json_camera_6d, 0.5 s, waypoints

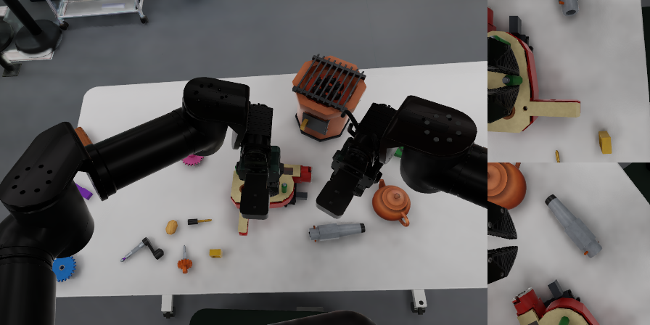R 224 55 796, 10 39 91, -82 -49 30, 10. L 43 69 830, 8 48 88, -99 -4 11, 13. Camera 854, -9 -42 -90
{"right": {"position": [0.224, 0.055, 0.796], "rotation": [-0.563, 0.779, -0.276, -0.821, -0.489, 0.295], "gripper": 0.010}, "left": {"position": [0.043, 0.069, 0.830], "rotation": [-0.087, 0.879, -0.469, -0.993, -0.039, 0.111], "gripper": 0.013}}

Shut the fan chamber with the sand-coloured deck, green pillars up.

{"right": {"position": [0.224, 0.055, 0.796], "rotation": [-0.564, 0.778, -0.276, -0.820, -0.490, 0.296], "gripper": 0.010}, "left": {"position": [0.043, 0.077, 0.835], "rotation": [-0.081, 0.912, -0.401, -0.992, -0.037, 0.117], "gripper": 0.000}}
